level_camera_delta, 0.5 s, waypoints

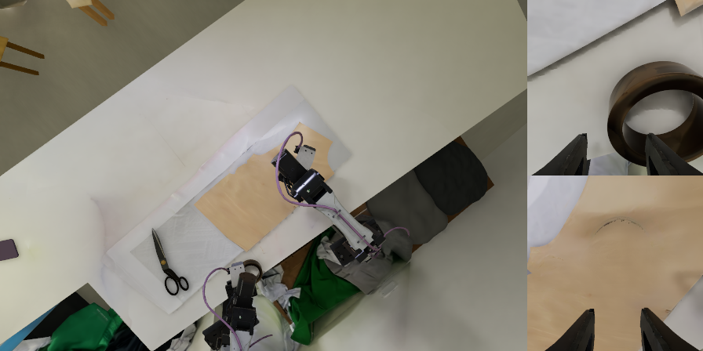R 186 1000 -151, 0 100 0, 93 0 -37, 30. L 17 1101 -573, 0 100 0, 97 0 24, 38. Camera 1159, 9 98 -16, 100 -9 0

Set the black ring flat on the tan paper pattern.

R500500500500500500501 L499527496498500500499
